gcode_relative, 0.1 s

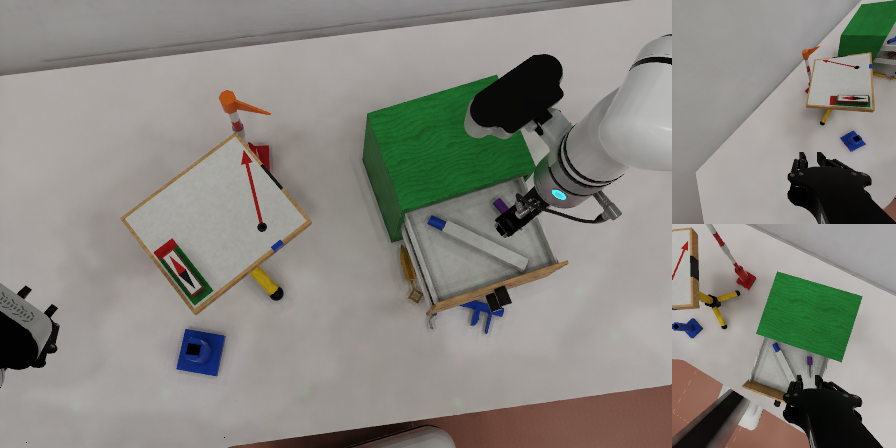R 332 -241 169, 2 3 -100, 39 -92 -2, 28. L 341 294 231, 52 -8 -85, -70 -62 -36, 25. Camera 171 13 935, 25 -6 -97, -23 -97 0

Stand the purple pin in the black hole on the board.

T1 G91 G1 X5.4 Y-0.3 Z-0.4 A-0.1 B0.0 C0.1 S28.5
